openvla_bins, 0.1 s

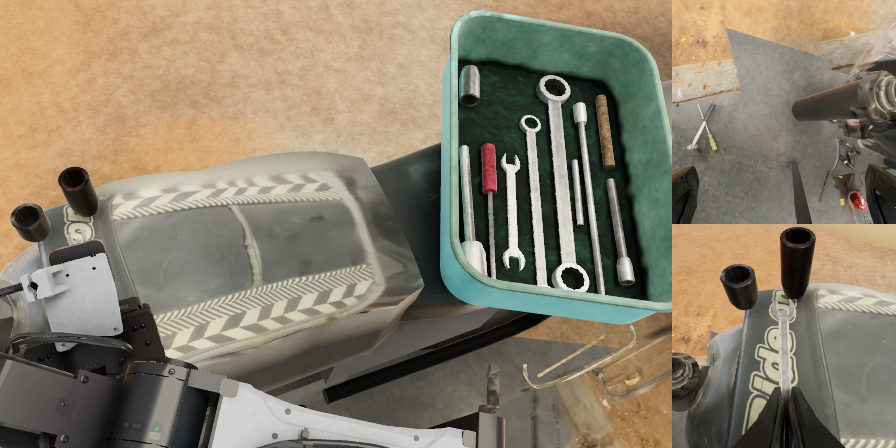R -231 75 591, -39 -44 81, 92 -28 29, 7. L -484 138 519, -25 1 97, 96 -15 24, 98. Camera 752, 13 -46 -88

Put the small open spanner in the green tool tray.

130 127 129 128 128 128 0 128 128 128 128 128 128 255
